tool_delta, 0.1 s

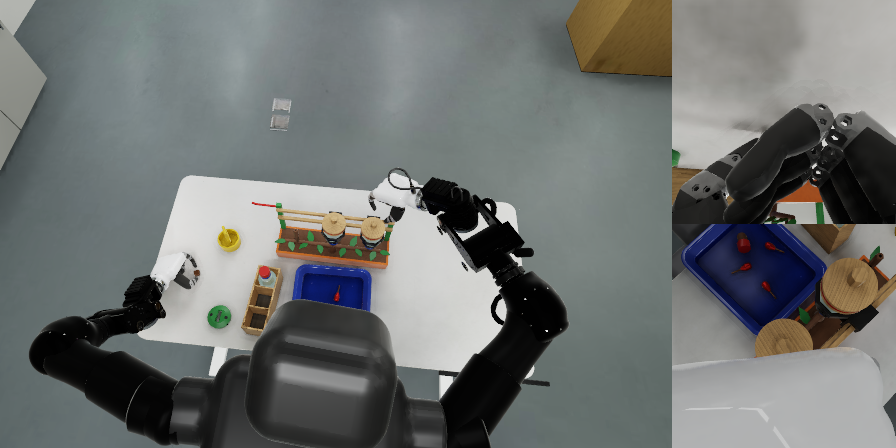R 127 910 476, -32 91 -25, -64 -1 77, 35, tips -37 130 190, -36 186 197, -41 131 146, -61 134 136, -82 139 129. L -400 1167 412, 65 74 15, -22 0 97, 33, tips 52 109 186, 56 178 197, 56 125 144, 76 130 135, 97 134 126. Camera 1180, 1 90 44, 100 -2 0

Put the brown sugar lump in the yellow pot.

R500500500500500500505t500501500i500500500 L501500505500500500498t500501500i500500500
